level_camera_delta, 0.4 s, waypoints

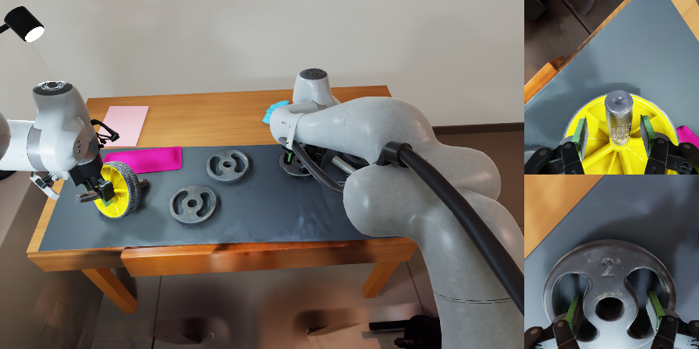R 121 853 728, 0 100 0, 80 0 -60, 74. L -441 750 532, -11 99 -5, -80 -6 59, 64. Camera 859, -1 78 63, 100 1 0

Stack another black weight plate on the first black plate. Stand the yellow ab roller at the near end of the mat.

R498497504501500500445 L497507507501498501440
